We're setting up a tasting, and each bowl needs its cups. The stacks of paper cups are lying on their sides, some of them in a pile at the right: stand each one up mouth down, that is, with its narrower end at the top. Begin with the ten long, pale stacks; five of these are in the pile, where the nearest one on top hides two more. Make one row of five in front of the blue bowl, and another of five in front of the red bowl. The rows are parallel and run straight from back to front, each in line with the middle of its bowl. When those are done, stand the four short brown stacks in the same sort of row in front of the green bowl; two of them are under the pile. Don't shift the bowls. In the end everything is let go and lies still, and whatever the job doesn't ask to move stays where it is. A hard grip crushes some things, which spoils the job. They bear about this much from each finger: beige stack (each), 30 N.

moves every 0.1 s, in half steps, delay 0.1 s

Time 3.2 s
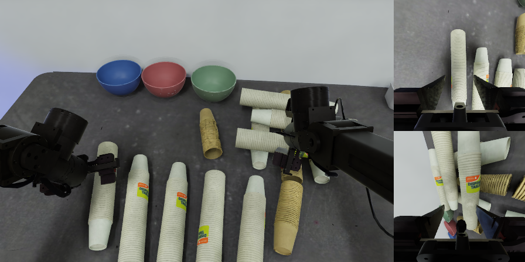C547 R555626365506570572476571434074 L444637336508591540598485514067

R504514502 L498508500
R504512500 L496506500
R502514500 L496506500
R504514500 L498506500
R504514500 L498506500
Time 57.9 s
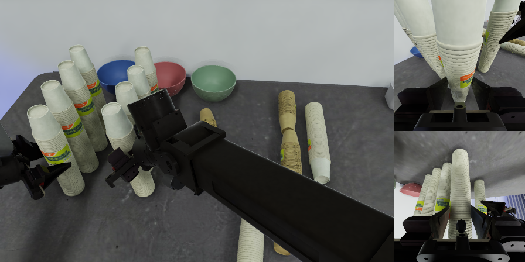C547 R466615341443563553435505424046 L428624344563543565569506428049

R488506501497500512490 L495504508497490488490
R490508501497500508490 L496508506499494492490
R492516501496500506490 L498514504500496494490
R494518500 L498518504
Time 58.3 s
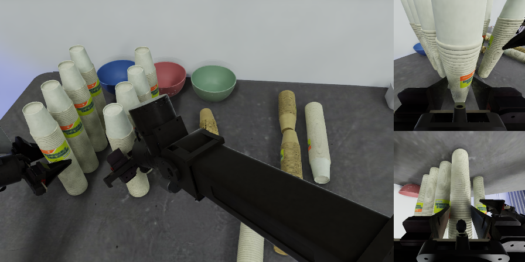C547 R465616342441561553434502425046 L428625345562540567573502431049

R494516498 L498518502498496498490
R494508498 L496518498
R496504498 L496518496
R496504498 L498518496
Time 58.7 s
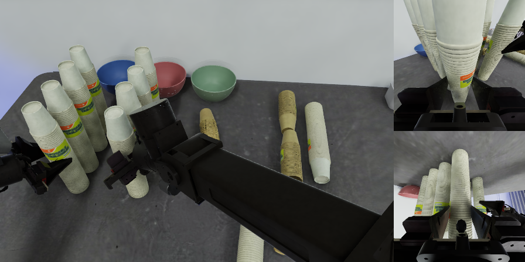C547 R464617342441560554434502425046 L428625346563538568573501432049

R496504496 L496518496494498500490
R496504496 L496518496494498500490
R496504498 L498516496
R498504498 L498516496494498502490
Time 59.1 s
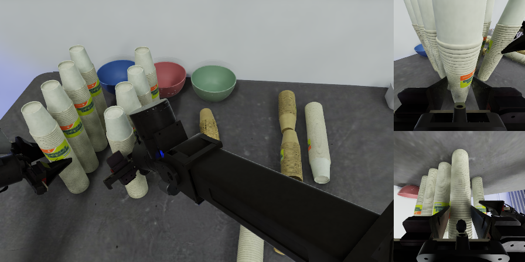C547 R464617342440560553434501425046 L428625346563538568573501432049

R500504498 L496516496494498502490
L498516498
L496514498
L496514498
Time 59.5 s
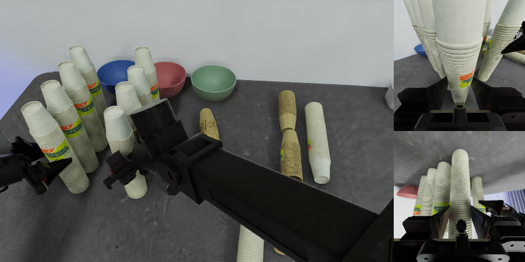C547 R464617342440560553434500425046 L428625346563538568573501432049

R500502498500500500532 L496514496496498502529
R500502498500500500532 L496514498496498502528
R502502500500500500521 L500508498498500500519
L504486502
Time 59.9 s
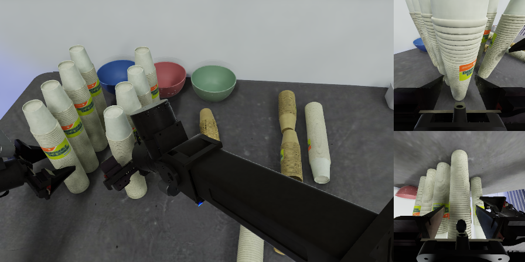C547 R464618341439560552435500424076 L427629345561542567575499434075

L504486502506502500500
L502488502
L502492502
R526496494502498494500 L486494477496504500500
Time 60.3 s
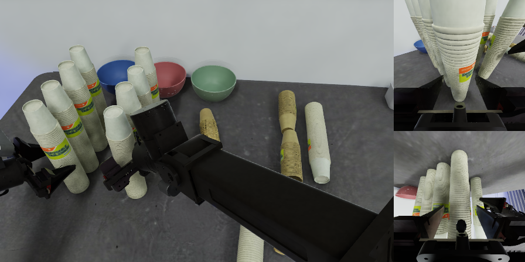C547 R464618341439560552435500424076 L427628345561541568574500433075

R551494484503494488500 L470492452490506503500
R569496488505488482500 L475492434480510504500
R572502496504482476500 L490496429472514504500
R572512502504478472500 L510492425468518503500
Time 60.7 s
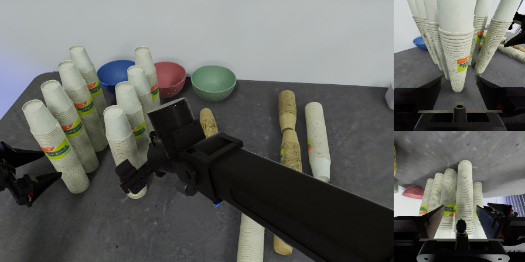C547 R475617340442564550439507421076 L423625336563548561571496429075

R571516504504476470500 L520486424466518501500
R569512509506474469500 L532478427466520501500
R569508511506474469500 L541476431464522503500
R567510511506474469491 L547476436464522507491
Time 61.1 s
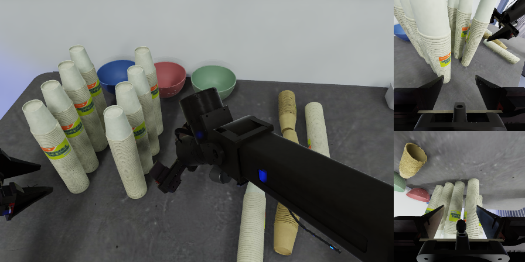C547 R489620342448573544453519414076 L428620324569559542562482423075

R565514513506474471491 L548478442465520509491
R565516515506474471494 L550478448465520513494
R566512517506476471500 L552478452465520517500
R564510517506476471500 L554480454466518521500
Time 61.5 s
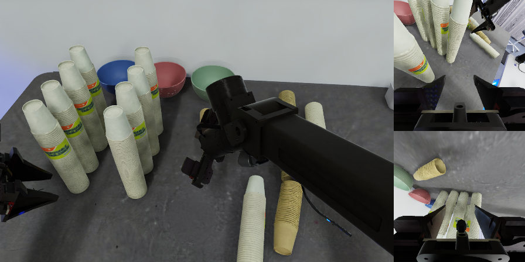C547 R501621346455580540470529409067 L438614316569570520551472419067

R564512517506476473500 L555482457468516525500
R566514519506476473500 L555484461470514528500
R566512521506476473500 L555486465472514530500
R566512523506476471500 L556488469478510532500
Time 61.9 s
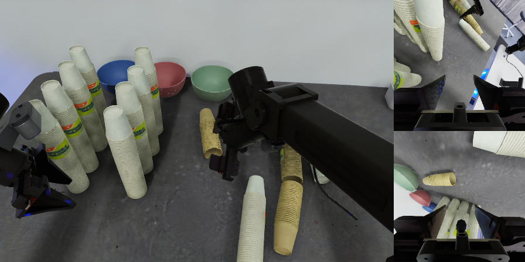C547 R513623351461584537487535407067 L450609311558582500546468417067

R566512523506476471500 L556490473482508531500
R568514521506476471500 L557492479486504531500
R568512521506476473500 L557494481488502531500
R566512523506476473500 L557496483492500531500
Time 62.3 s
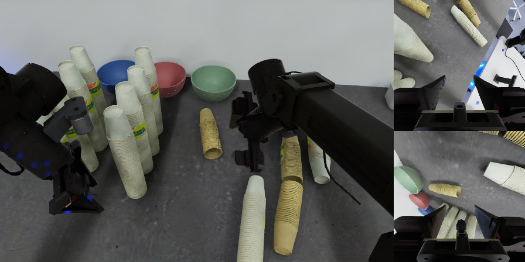C547 R525625356469588536506540409067 L463607308542590491546471416067

R566512523506476473500 L557498487494498529500
R568512521506474473500 L555504490496494524500
R568512521506474473500 L556508492496490522500
R568512523504476474500 L556512494496488520500
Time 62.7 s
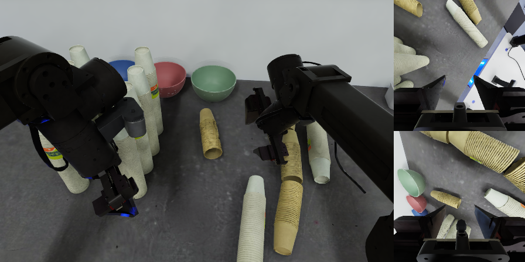C547 R537626361476590536525542413067 L477606307529595490549477416067

R566514521504474474500 L558516495495486518500
R568514519504474474500 L556522498493484517500
R568512521504474474500 L554526500493482515500
R568512521506474475500 L552532502493478515500
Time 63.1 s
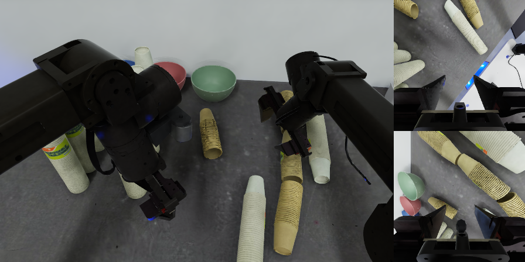C547 R549628366483592537543540419067 L490610306522597490557479421067

R566512519504472476500 L550534502493478513500
R564510521506472475500 L546538502491476511500
R562510519506472473500 L544540504491474509500
R560510519506472473500 L543540505491472507500
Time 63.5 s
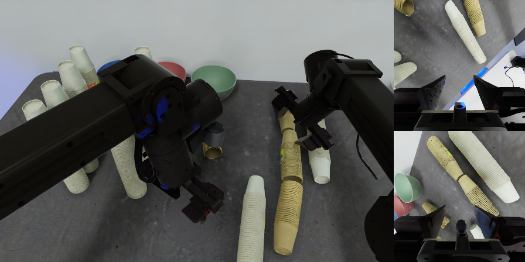C547 R560630370489592538561537430067 L501616307520597488568478430067

R558510519506472475500 L543540505488472505500
R558508517506470475500 L543540505488472503500
R556506520506470475500 L540540503488470503500
R552504520506472473500 L540536501490470503500
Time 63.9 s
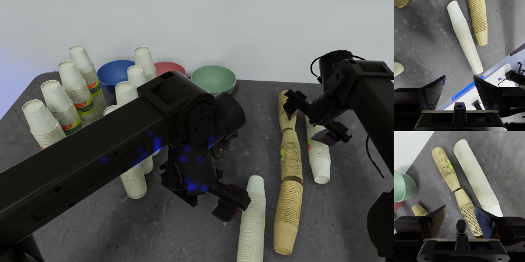C547 R571632374494591541576531443067 L509623308521597486579475444067

R550506518506472473500 L540536501490470501500
R547506516506472475500 L538534499490472501500
R548504518508472475500 L538534501490472501500
R546502518508474475500 L536532499490472501500
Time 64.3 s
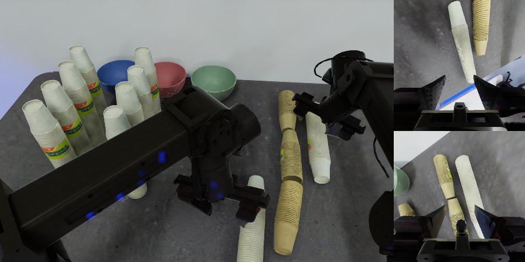C547 R579633377499590545588521458067 L518628309525595484587471460067

R542504519506476477500 L532532497490474501500
R527506512503484484500 L518522501492482501500
R523506510503486486500 L514520501494486502500
R521504512503486486500 L514520501494486502500
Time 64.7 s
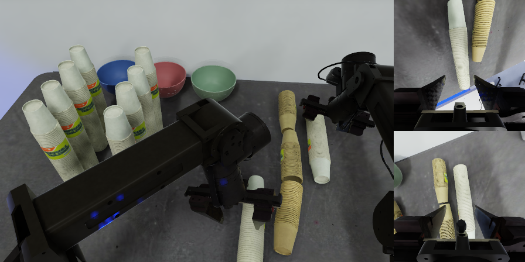C547 R585634379503588547594513470067 L523632308529594483590467472067

R521504512503488488500 L512522497494486502500
R519508509501492490500 L510522497496490502500
R513508509503494492500 L506520500498492502500
R511508509503494492500 L506518500498494502500
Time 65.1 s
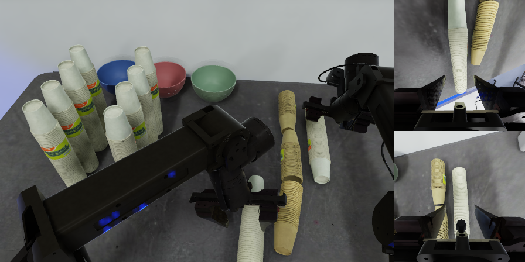C547 R587635381505587549597508475067 L526635308531594482591466478067

R513508509502494494500 L506518500498494504500
R513504509504494494500 L506518498498494502500
R510508503502496496500 L500518498498496504500
R504504502 L498510500
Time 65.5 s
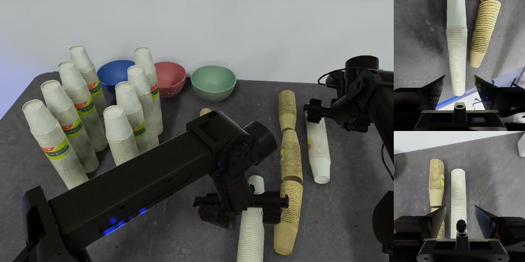C547 R589638381506587549597506478067 L527637308531593482592466481067

R502492504 L496504502
R502490504 L494510498
R500492504 L494512498498498506500
R500494502 L494512498
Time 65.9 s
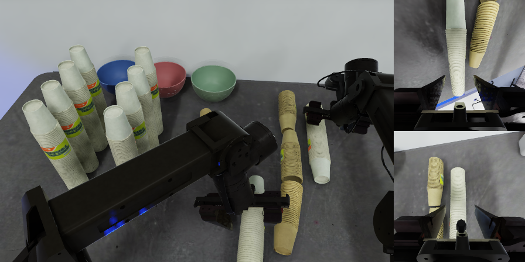C547 R589638382506587550598506479067 L528637308532593482592465481067

R500494502 L494508500
L496504500
L496504500
hold
